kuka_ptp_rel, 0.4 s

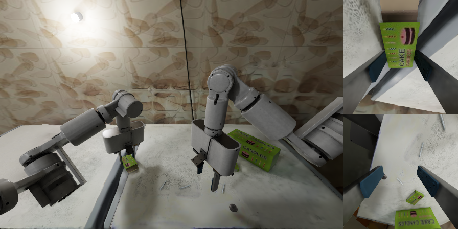R joints -1 96 40 -64 68 125 -54, 392 -111 103, 0 0 -100, 89 46 0, 65. L joints -161 -104 141 -51 -36 108 97, 572 209 22, 13 10 -99, -58 81 1, 51. Torso joints 87. Base. Camera 50 1 504, 90 0 -44, 0 -100 -1

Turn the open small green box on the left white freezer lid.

R: GRIP(64.3)
L: PTP_REL {A1 -1.36, A2 -0.21, A3 -0.37, A4 0.70, A5 -0.42, A6 0.57, A7 0.10}
L: GRIP(48.8)
